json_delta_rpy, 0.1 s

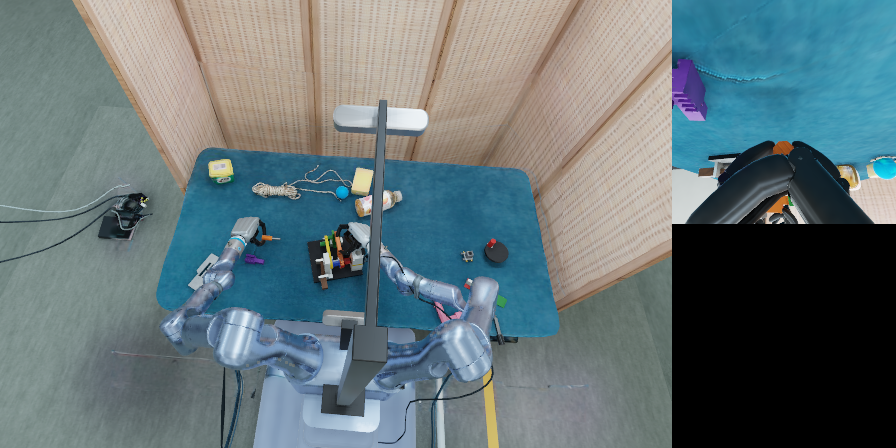R 409 44 103, -25 88 -40, 96 28 3, 49, tips -35 94 119, -52 131 136, -52 87 95, -55 85 65, -70 83 53. L 434 319 42, 3 -69 -72, 100 2 3, 15, tips 19 102 110, 43 111 135, 38 76 82, 48 74 63, 62 70 51. Camera -155 32 1297, 47 2 -88, 8 -100 2

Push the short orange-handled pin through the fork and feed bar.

{"right": {"grip": 0.00}, "left": {"position": {"x": 1.5, "y": -30.1, "z": 9.4}, "rotation": {"roll": -0.8, "pitch": -0.3, "yaw": 1.9}, "grip": 0.00}}
